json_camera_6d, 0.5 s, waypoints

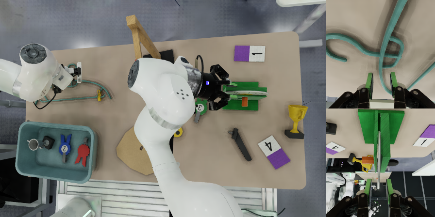R 218 -56 659, 83 7 55, 5 -100 5, 30. L -472 -119 952, -24 13 96, 21 98 -8, 33. Camera 860, -19 -6 -98
{"right": {"position": [0.218, -0.056, 0.659], "rotation": [-0.555, 0.009, 0.832, 0.053, -0.997, 0.046], "gripper": 0.030}, "left": {"position": [-0.472, -0.119, 0.952], "rotation": [0.948, -0.179, 0.263, 0.205, 0.976, -0.077], "gripper": 0.033}}

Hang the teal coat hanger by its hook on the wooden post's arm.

{"right": {"position": [0.205, -0.056, 0.652], "rotation": [-0.556, 0.010, 0.831, 0.057, -0.997, 0.050], "gripper": 0.030}, "left": {"position": [-0.473, -0.119, 0.955], "rotation": [0.948, -0.182, 0.263, 0.207, 0.976, -0.073], "gripper": 0.034}}
